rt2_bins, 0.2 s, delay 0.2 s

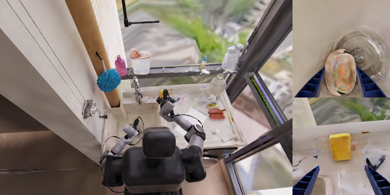R 622 -154 106, 81 -8 -58, -10 -100 1, 83. L 419 150 -148, 40 -3 -92, -33 -94 -12, 55. Camera -173 19 1293, 56 0 -83, -5 -100 -3

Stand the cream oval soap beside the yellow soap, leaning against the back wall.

0 128 128 128 128 128 128 45 129 127 130 128 127 129 219
